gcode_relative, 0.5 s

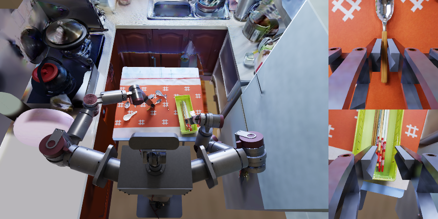R 333 -219 131, 44 -2 -90, 26 -95 15, 27. L 507 54 18, 23 -26 -94, -75 -66 0, 9. Camera -200 -30 1222, 49 0 -87, 1 -100 1

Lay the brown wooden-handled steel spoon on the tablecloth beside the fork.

T1 G91 G1 X0.0 Y0.0 Z0.0 A0.0 B0.0 C0.0 S27.8
T2 G91 G1 X0.1 Y1.2 Z52.6 A0.0 B0.0 C0.0 S0.0
